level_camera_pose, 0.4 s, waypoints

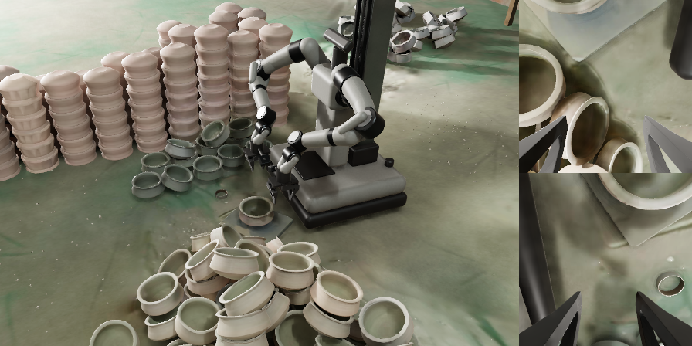R -9 1141 1707, 1 100 -1, -94 1 -35, 44. L 88 1117 1452, -2 100 -6, 94 4 35, 62. Camera 1334, 0 56 83, 100 0 0
R498785677501600499406501465044 L522779613498600494594504535062

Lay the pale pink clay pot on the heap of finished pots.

R485776700499600500406499466045 L516795639496600498594504534051
